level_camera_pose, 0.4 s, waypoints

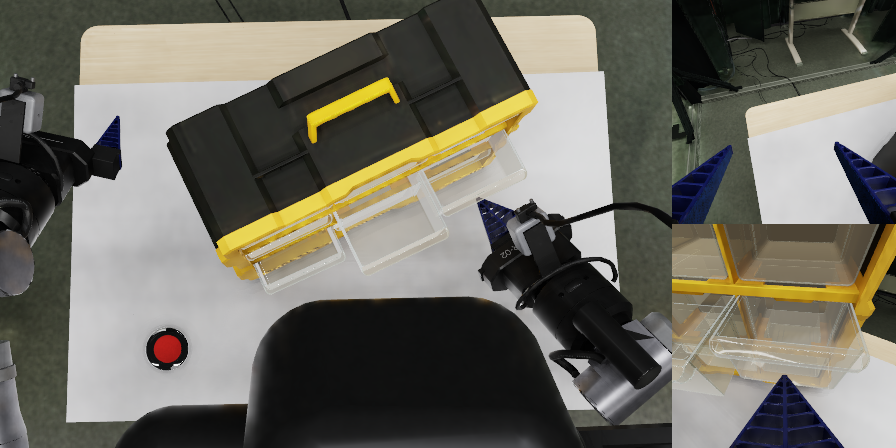R 187 1050 200, -51 44 74, 82 -1 57, 0. L -326 1007 307, 19 57 80, 98 -1 -22, 103. Camera 1208, 0 99 16, 100 0 0
R547762300449544574582499557000 L419752327519557580598499478103

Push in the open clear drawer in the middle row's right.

R544762304449542575583499556000
